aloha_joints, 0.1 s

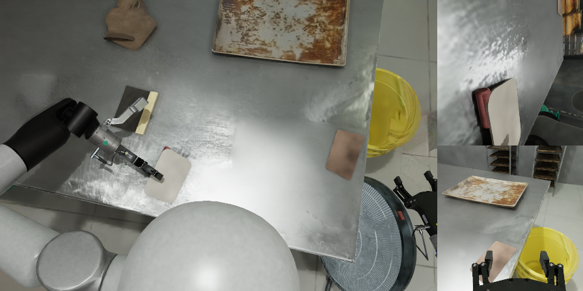R joints -19 23 60 -115 16 36 71, 361 -434 205, 88 38 -28, 40 -92 1, 69. L joints -68 75 98 -93 -81 60 -57, 253 226 41, -27 -78 -56, -18 -53 83, 63. Camera 119 -2 1009, 26 6 -96, 23 -97 0
[-1.189, 1.310, 1.708, -1.623, -1.420, 1.050, -0.998, 0.91, -0.333, 0.409, 1.056, -2.002, 0.278, 0.625, 1.232, 1.00]

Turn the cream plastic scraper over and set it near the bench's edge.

[-1.188, 1.307, 1.709, -1.631, -1.420, 1.052, -0.993, 0.93, -0.333, 0.409, 1.056, -2.002, 0.278, 0.625, 1.232, 1.00]
